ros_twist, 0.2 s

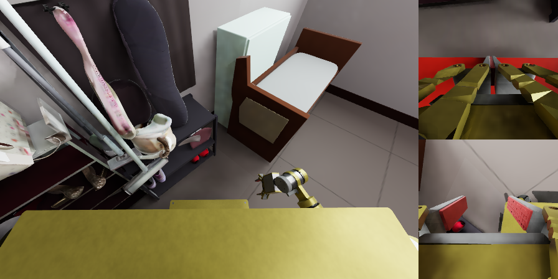R 298 -298 -287, 13 16 -98, -99 3 -13, 70. L 12 504 -533, 33 26 -90, 61 -79 -1, 0. Base. Camera 63 -2 597, 55 0 -83, -1 -100 0

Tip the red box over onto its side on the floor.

right_twist: {linear: {x: 0.000, y: 0.000, z: 0.000}, angular: {x: 0.00, y: 0.00, z: 0.00}}
right_gripper: {position: 0.072}
left_twist: {linear: {x: -0.002, y: 0.002, z: -0.007}, angular: {x: 0.00, y: 0.00, z: 0.00}}
left_gripper: {position: 0.000}
cmd_vel: {linear: {x: 0.000, y: 0.000}, angular: {z: 0.00}}
